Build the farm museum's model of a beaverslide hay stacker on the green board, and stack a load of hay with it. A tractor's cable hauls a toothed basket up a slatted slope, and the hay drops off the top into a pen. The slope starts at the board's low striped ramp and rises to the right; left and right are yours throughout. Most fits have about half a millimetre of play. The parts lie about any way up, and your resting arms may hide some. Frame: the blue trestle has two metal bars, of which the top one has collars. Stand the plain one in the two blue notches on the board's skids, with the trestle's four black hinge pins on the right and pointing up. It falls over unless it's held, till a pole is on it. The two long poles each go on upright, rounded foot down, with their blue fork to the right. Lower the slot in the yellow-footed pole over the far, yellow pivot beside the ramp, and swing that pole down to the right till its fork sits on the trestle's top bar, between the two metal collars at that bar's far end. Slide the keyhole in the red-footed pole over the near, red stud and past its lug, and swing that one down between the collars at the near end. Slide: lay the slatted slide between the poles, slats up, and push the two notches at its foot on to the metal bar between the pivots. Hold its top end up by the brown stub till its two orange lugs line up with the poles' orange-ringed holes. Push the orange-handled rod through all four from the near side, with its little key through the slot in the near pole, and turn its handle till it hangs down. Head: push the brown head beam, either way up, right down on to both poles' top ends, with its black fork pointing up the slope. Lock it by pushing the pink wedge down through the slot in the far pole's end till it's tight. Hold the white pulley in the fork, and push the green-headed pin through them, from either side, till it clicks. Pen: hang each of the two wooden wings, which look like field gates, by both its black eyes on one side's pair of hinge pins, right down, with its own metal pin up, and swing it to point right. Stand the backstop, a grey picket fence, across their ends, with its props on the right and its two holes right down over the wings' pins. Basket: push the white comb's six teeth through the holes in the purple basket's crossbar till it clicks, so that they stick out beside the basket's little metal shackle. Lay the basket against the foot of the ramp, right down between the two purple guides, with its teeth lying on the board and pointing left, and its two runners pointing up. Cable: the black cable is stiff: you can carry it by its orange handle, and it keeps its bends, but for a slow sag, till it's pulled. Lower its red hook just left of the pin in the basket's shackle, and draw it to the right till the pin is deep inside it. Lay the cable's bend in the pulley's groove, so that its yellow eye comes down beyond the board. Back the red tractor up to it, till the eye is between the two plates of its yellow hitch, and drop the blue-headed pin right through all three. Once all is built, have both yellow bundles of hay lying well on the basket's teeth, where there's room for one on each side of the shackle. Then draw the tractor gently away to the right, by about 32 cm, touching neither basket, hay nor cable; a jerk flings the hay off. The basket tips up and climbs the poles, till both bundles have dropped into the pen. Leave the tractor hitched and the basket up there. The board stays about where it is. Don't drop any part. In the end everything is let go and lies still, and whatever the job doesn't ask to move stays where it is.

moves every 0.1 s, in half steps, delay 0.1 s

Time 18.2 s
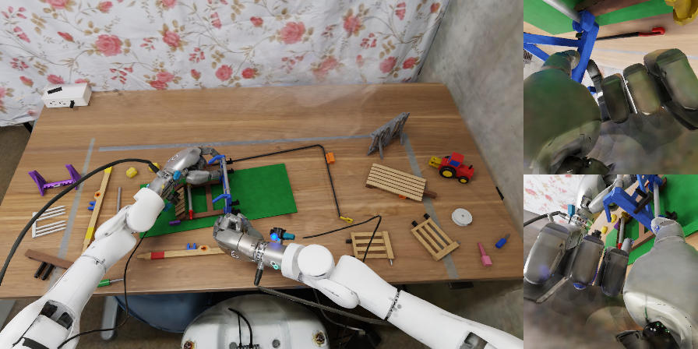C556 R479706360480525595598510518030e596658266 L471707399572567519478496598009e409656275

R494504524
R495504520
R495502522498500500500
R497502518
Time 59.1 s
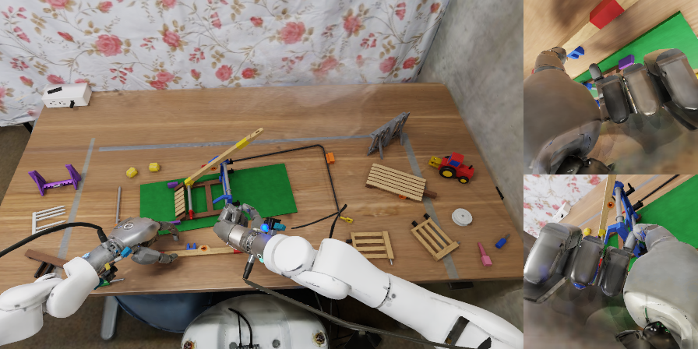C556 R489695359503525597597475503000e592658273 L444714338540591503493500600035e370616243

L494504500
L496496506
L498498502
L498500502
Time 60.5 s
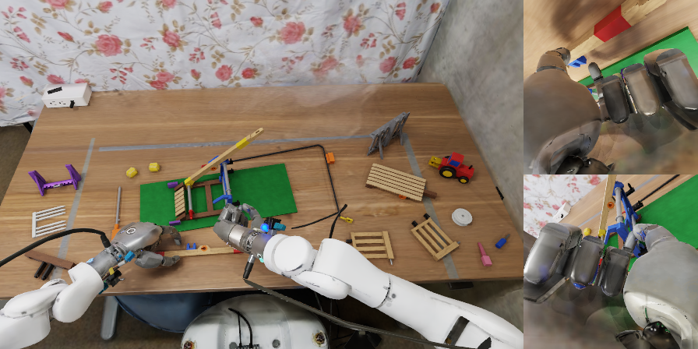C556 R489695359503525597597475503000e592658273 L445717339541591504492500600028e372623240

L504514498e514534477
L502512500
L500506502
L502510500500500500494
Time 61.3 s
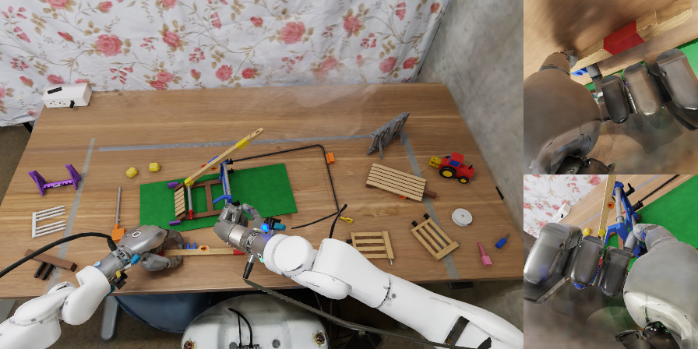C556 R489695359503525597597475503000e592658273 L446721339541591504491499600013e375631236

L498502498500502500489
L500502498500500502489
hold
hold
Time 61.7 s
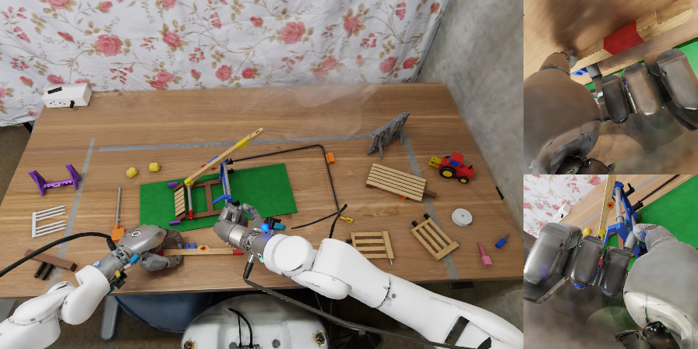C556 R489695359503525597597475503000e592658273 L446721339540591504491499600013e375630236

hold
hold
L500482498
L500462498
L502446504
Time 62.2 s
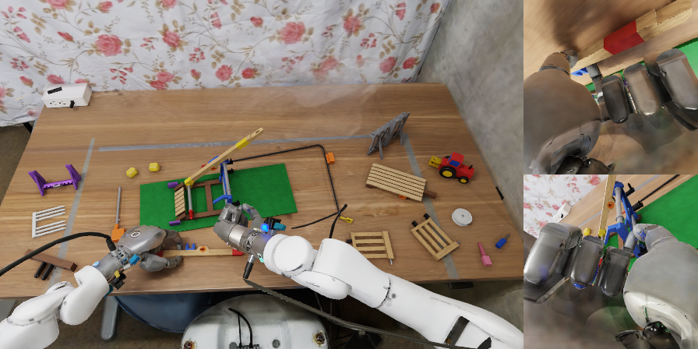C556 R489695359503525597597475503000e592658273 L446718338540592503492500600013e374628236

L504442504e493474486
L504462504e499494482
L502482506
L502492506
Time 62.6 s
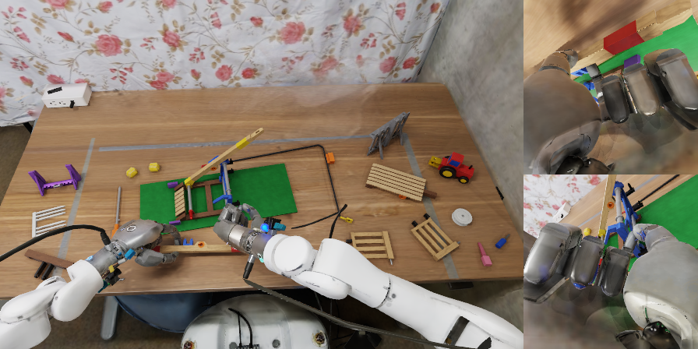C556 R489695359503525597597475503000e592658273 L446712338540592503492500600013e373624234

L504494502
L502494502
L502496502
L502496504
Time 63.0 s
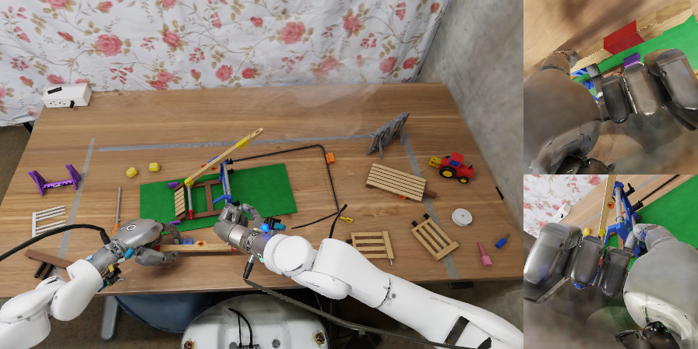C556 R489695359503525597597475503000e592658273 L446711338540592504492500600013e373624234

L502498502
hold
L506494502502502500490e500502500
L518478505508510503490e502506500
L535458510518520505490e504510498
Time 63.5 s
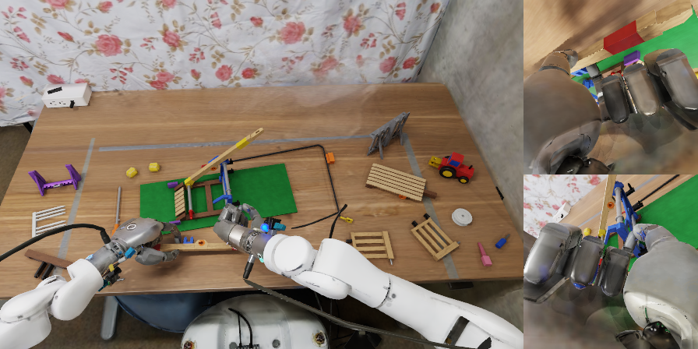C556 R489695359503525597597475503000e592658273 L448710339539592504495497600013e373625234

L545438515525528510490e504514498
L549430515533534516490e506516498
L545426517537538522490e508518499
L535430514538538527490e508522499
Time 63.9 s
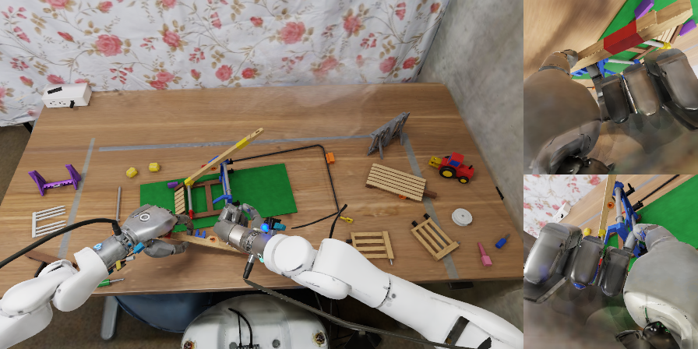C556 R489695359503525597597475503000e592658273 L457698340531594516520478595013e374628234

L519438517540534533490e510522497
L501450520540530539490e510520497
L484460525537526542490e510520499
L468468530533520544490e510518499
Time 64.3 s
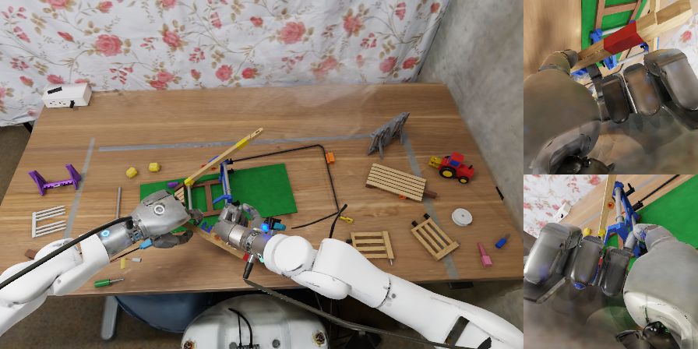C556 R489695359503525597597475503000e592658273 L458690343511593536549463579013e376632233

L458474533529512540490e508516499
L456478533526508536490e508514499
L462484526518504527490e506512498
L475486518511502517490e504506500
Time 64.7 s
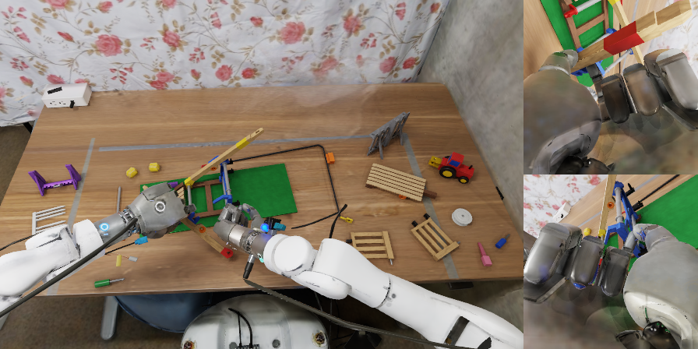C556 R489695359503525597597475503000e592658273 L450687349491585552564465569013e378635233

L487492509504500506490e502502502
L496496504
hold
hold
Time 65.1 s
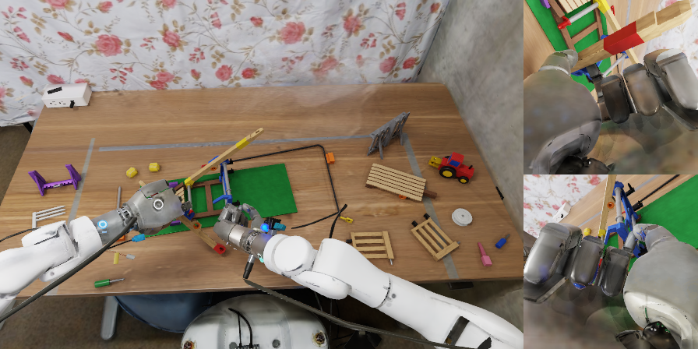C556 R489695359503525597597475503000e592658273 L449686350489584553565466568013e378635233

hold
L500496504504504506490
L500492506509508511490
L501484510517518519490
L505478512522524527490
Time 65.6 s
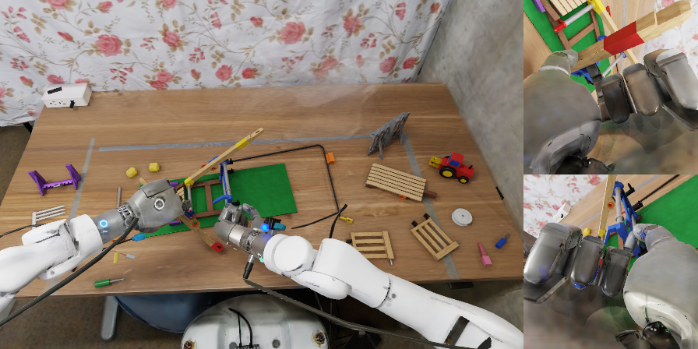C556 R489695359503525597597475503000e592658273 L448684351486580559571467562013e377633234

L507474516526528532490
L509476515528530532490
L507480516528530534490
L509482515526528534490
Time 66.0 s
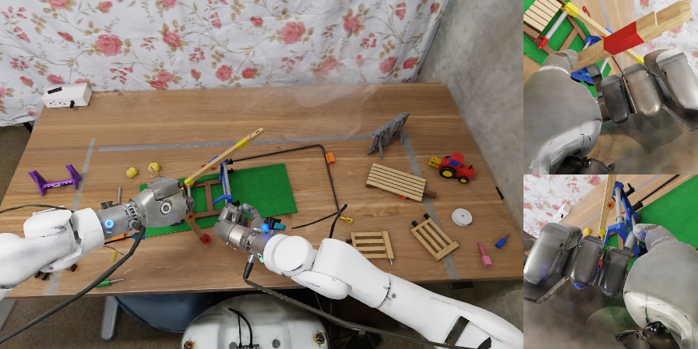C556 R489695359503525597597475503000e592658273 L448679355482562576589476540013e375629239

L509484515524526530490e497496518
L509488511520524525490e501506512
L507494508515518519490
L505496508513516515490
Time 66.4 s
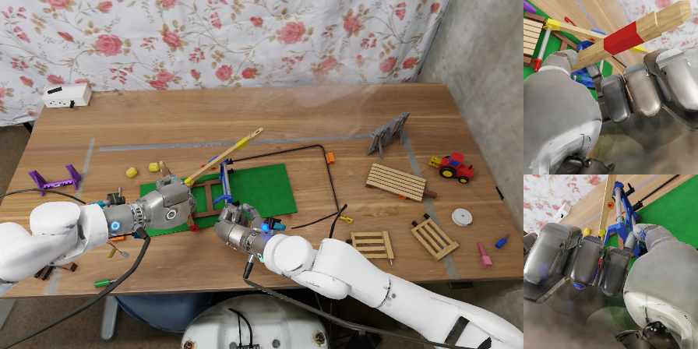C556 R489695359503525597597475503000e592658273 L449677358485547587597489522013e374627241

L504500504509512511490
L504502502507508508490e506518498
L502502500504504504490e508522497
L504498498
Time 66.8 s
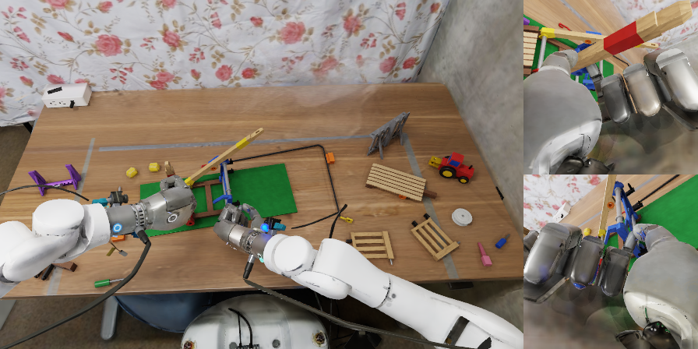C556 R489695359503525597597475503000e592658273 L450677359488541590599494516013e374627242

hold
hold
hold
R480510495
R463518488
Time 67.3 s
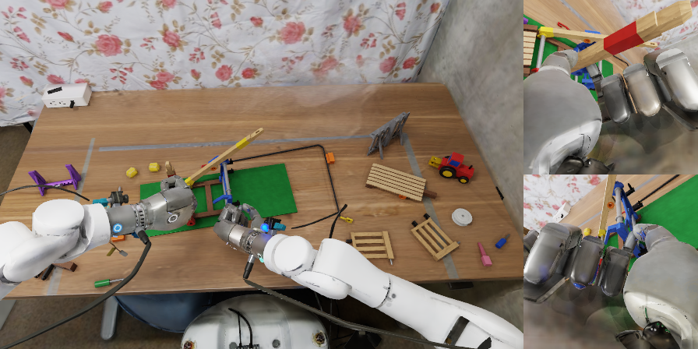C556 R488695360504524597597474503000e590660274 L450676359488541590599494516013e374628242

R422538473496498502500
R396552463
R386556459
R391556457e419520517
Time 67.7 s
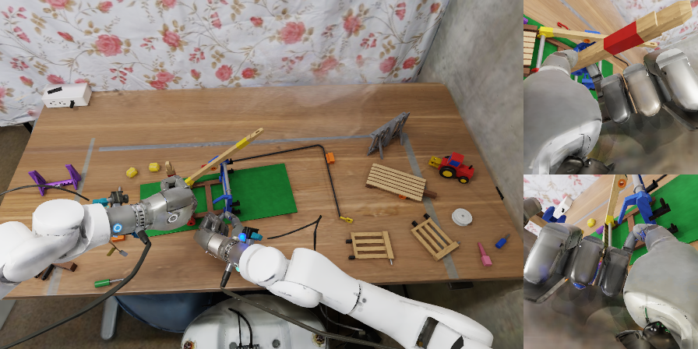C556 R472703355503525597597475503000e578664275 L450676359488541590599494516013e374628242

R408546466e435510520
R424536473498498500500
R447526483
R463518486
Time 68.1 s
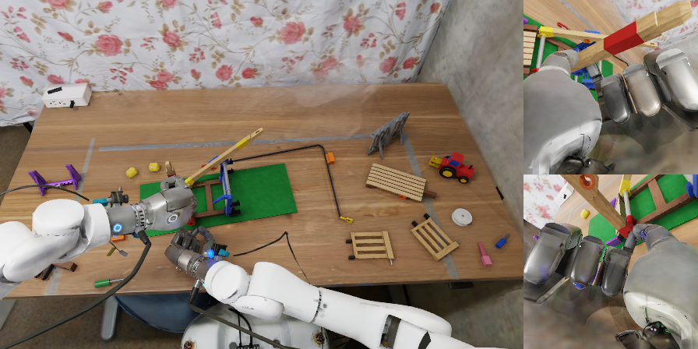C556 R457711350503526596597476504000e567666277 L450676359488541590599494516013e374628242

R482508495
R490502495e499496510
R496500498e503496510
hold
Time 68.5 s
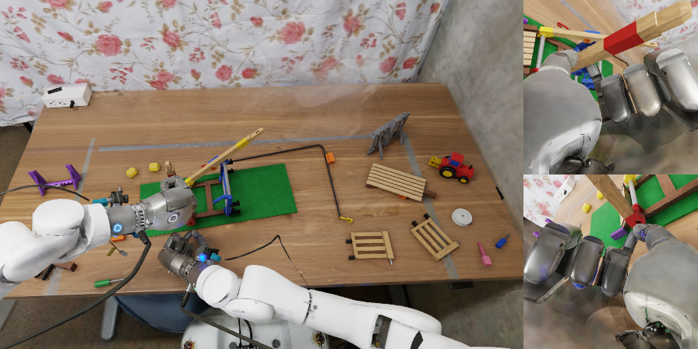C556 R455711349503526596597476504000e565666277 L450676359488541590599494516013e374628242

hold
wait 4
R497500508 L500500500500504500490
R497500518 L500498500500510500490
R495498516 L496498504502506500490
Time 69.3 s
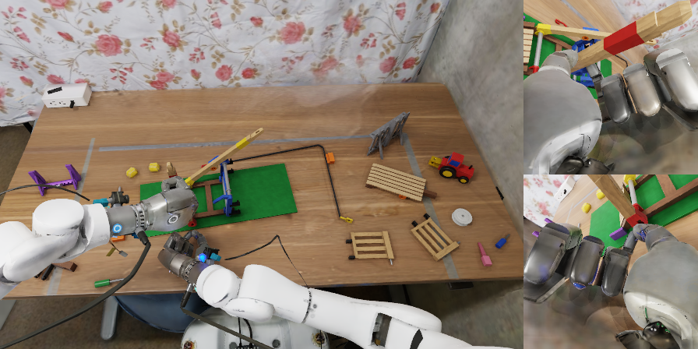C556 R455712350503527596597475504000e564666278 L451676358492541591599494512013e374628242

R495496516 L496500506e506516500
R493496514 L498502504e508522501
R495496516 L498502506
R495496516e499492518 L495500508
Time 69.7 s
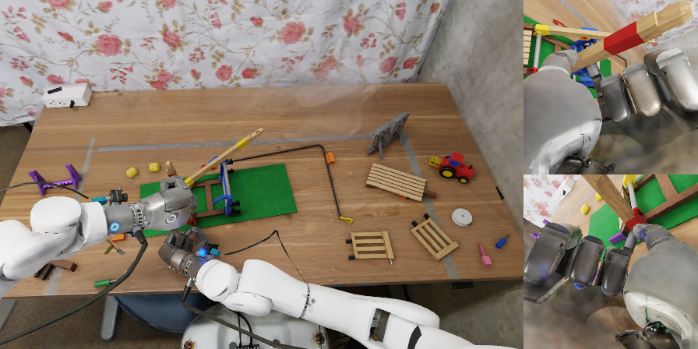C556 R454712353503526596597475504000e564665280 L450676359492540591599493511013e375630242

R495496516e501492518 L498502506
R497496518 L498502504
R497498512
R496498502 Le504510502
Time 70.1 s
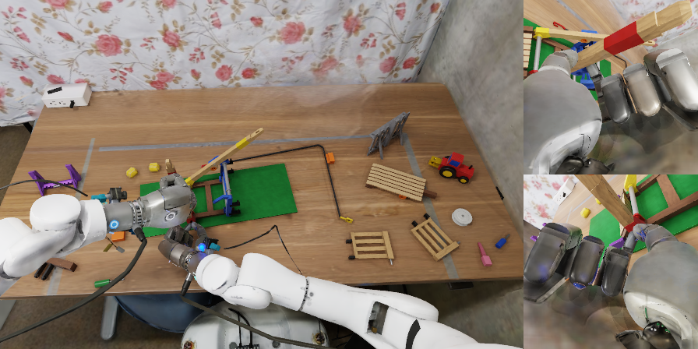C556 R454712356503526596597475504000e563664282 L450676360492540591599493512013e375630243

R494496500 Le504510502
R496498498
R496498498
R496498498
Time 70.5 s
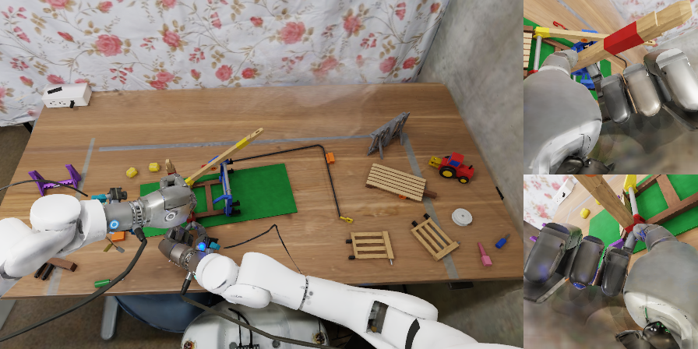C556 R454712356503526596597475504000e563664283 L450676360492540591599493511013e375631243

R496498498
R496498500
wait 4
R500500506
R499500512
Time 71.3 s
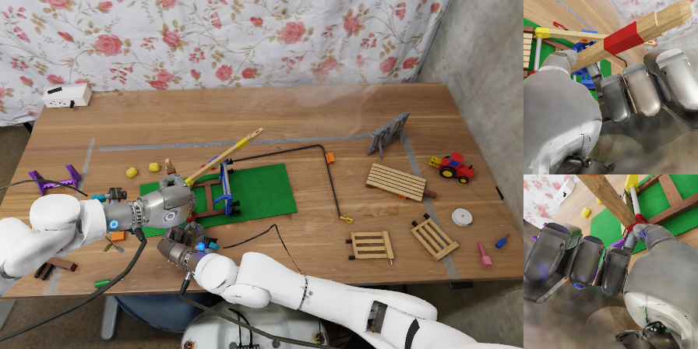C556 R453712356503527596597475504000e563664283 L450676360492540591599493511013e375631243

R497500516
R499500518
R499500518 L500500506
R499500516 L499500510
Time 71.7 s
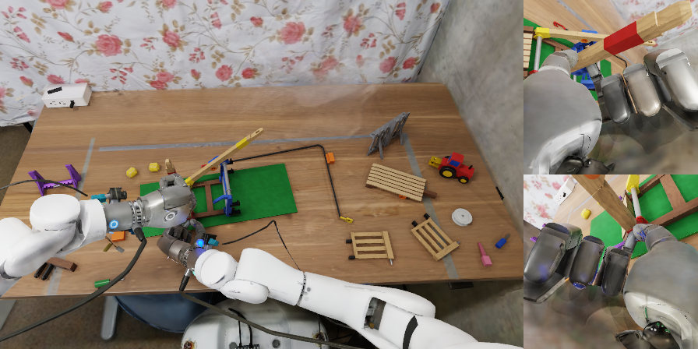C556 R453712358503527596597475504000e562663284 L450676360492540591599493511013e376631243

R499500516 L499502512
R499500516 L499500512
R499498516 L499500512
R497498514 L499500512
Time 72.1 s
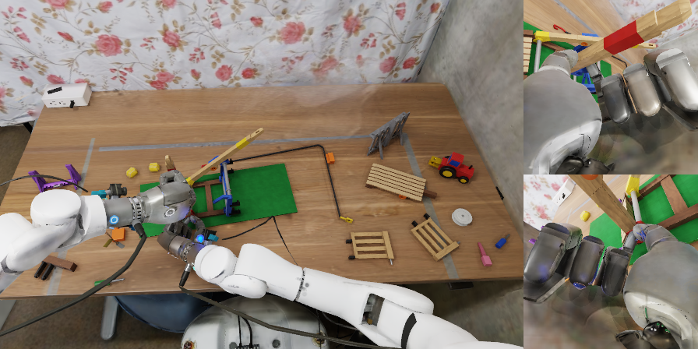C556 R452712361503527596597475504000e561663285 L449676363492541591599493511013e376631245

R497498516 L499500512
R499498516 L499500512
R501498512 L499500508
R501496508
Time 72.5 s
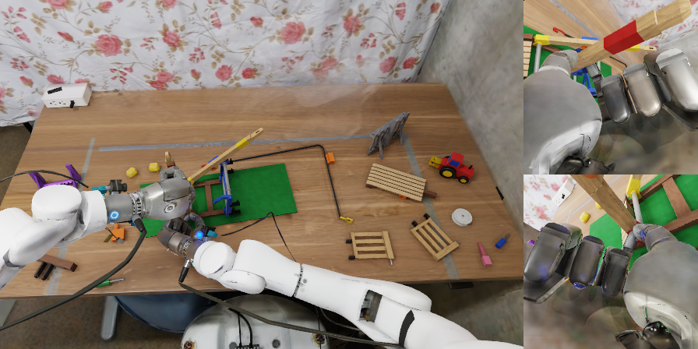C556 R452713363502527596597475504000e561662286 L449676365492541591599493511013e376632247

R502498504
R502498504
R502498504
R502498504
R502498504
R502498504
R500498504
R500498502
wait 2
R505492484
R508486466
R511486447
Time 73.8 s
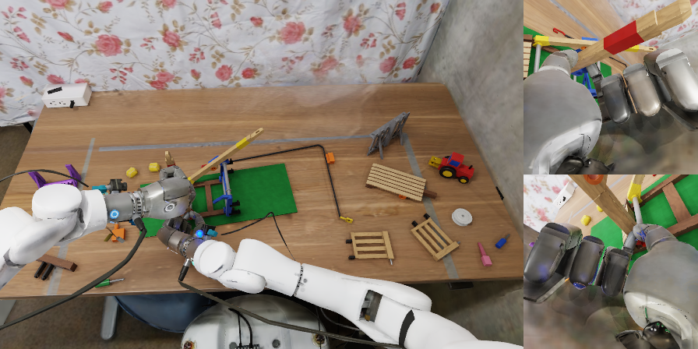C556 R453710362503525597597476503000e562663285 L449676365492540591599493511013e376632247

R512490437
R543482457491506511514
R574474479484516523507
R618472510482530533505 L514502501497502510490
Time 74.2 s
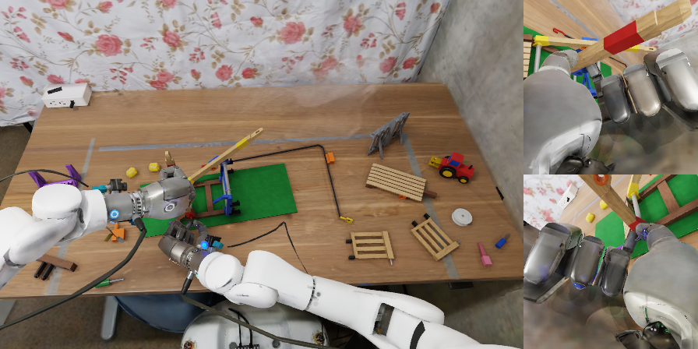C556 R460705354506530595599483500007e571664278 L449676365492540591599493511013e377632249

R635472519477536541500e611492431 L526502502497502518490
R651480522475538542505e615480427 L546504505496504532490
R655478528477538541505 L558506508493504540490
R655484526477538541507 L564512506493504544490
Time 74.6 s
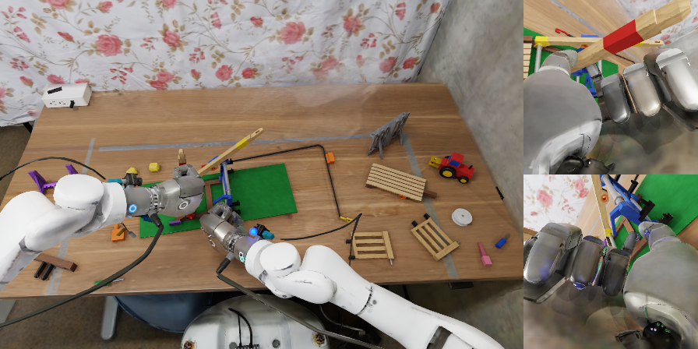C556 R486699359516549585596511476008e589662265 L456676367485541590599513511013e382635262

R653488524477538543506 L564516506493504544490
R655494524477538541507 L564522506491504544490e577486645
R657496524475538541505 L560526506491502544490e563432646
R657500524475538541507 L545526511493502542490
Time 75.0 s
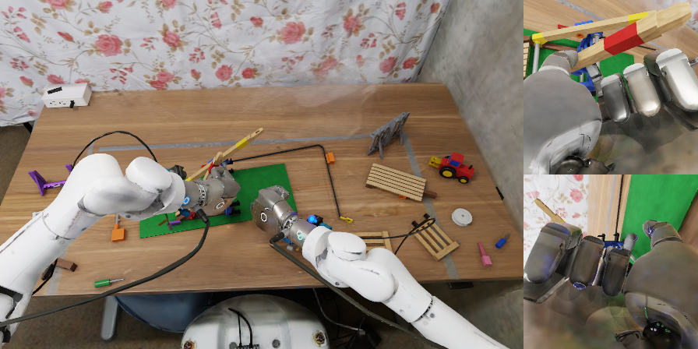C556 R514696364517569571580533449016e603656251 L468680368473540588591540509013e396636287

R661504526477540539506e546456441 L541526511494502538490e570440603
R659510524475540541508e537460448 L527520510496502526490
R657514524475538539506 L515512509499502516490
R657516524475538539507 L506506504499500508490e511468523
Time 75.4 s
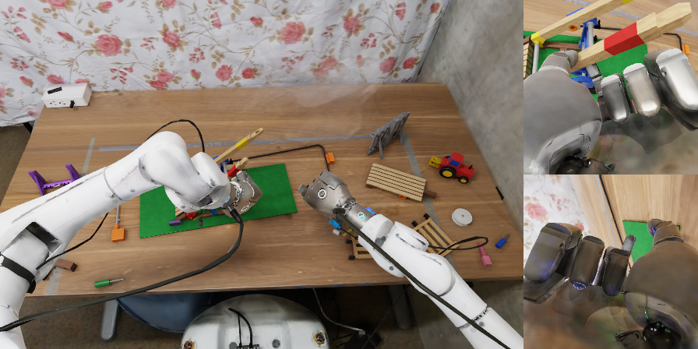C556 R543696369510584554551542425025e610649241 L475684369467538587582557506013e405626303

R657516524477538541505 Le495462518
R655520524477538541505
R655524524475540541500
R651526524475538541500 Le492470507
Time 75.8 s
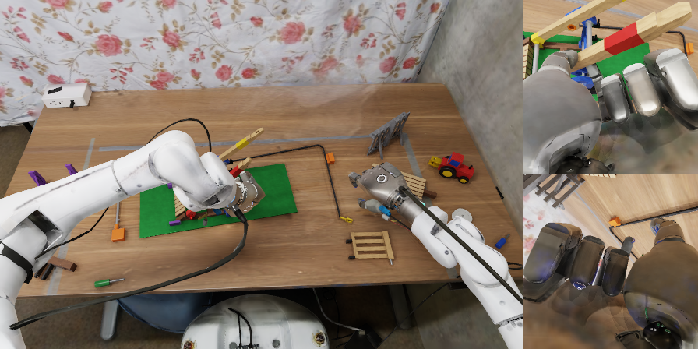C556 R572699374495593537517538409031e611648238 L475684369467537587581558506013e405622306

R651528526477538543500 Le489462509
R651532528477538541500
R649534526477538541500e509490553
R635534525477534539500e510488561 Le491464509
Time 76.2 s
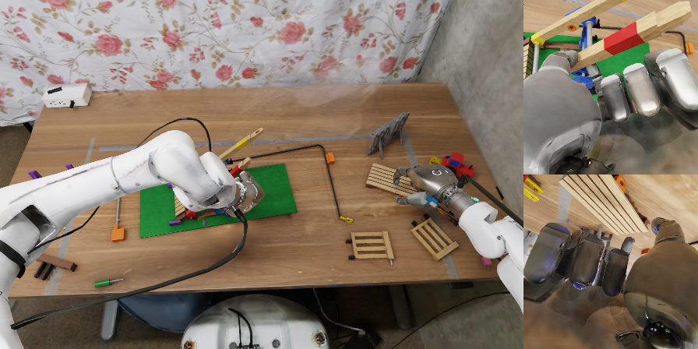C556 R601705379474593526482522404032e611647245 L475684369467537587581558506013e404618307

R627536522480532535500 Le491454511
R599534518484526527500
R579530515486520523500
R551522511491512515500
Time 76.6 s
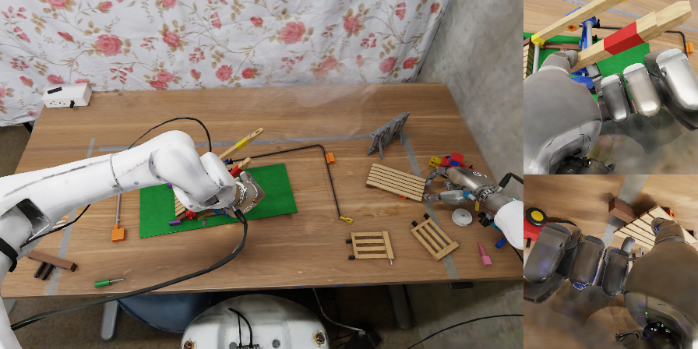C556 R621711382459589521462505408032e612646256 L475684369467537587581558506013e403613308

R537516510493510510500 Le495462508
R516506505498504506500 Le495464508
R504502502
hold
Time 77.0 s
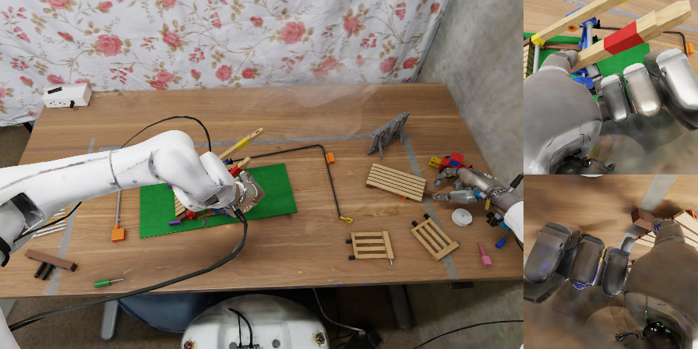C556 R626713383456588520458500409032e611645262 L475684369467537587581558506013e403610308

hold
hold
hold
hold
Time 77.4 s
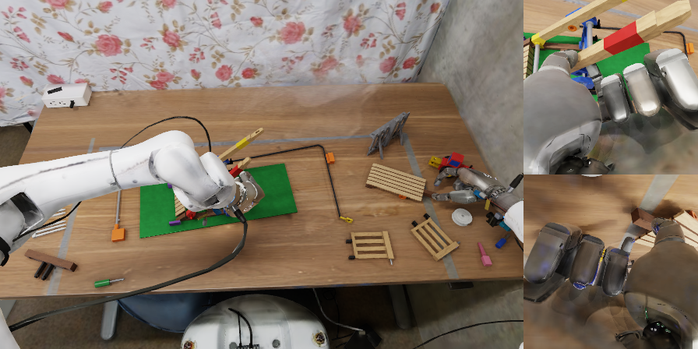C556 R626713383456588520459501409032e611645262 L475684369467537587581558507013e403610309

hold
hold
hold
R490514501500500500491 L506504500498500504490
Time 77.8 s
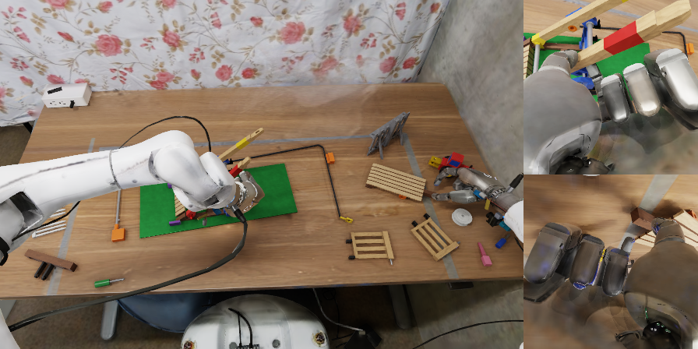C556 R626713383456588520459501409032e611645263 L475684369467537587581558507013e404610309

R482526505500500500491 L510508503497500508490
R478530505 L510508503497500510490
R484524505 L510510503497498510490e535478522
R488518505 L512512503497498512490e540472527
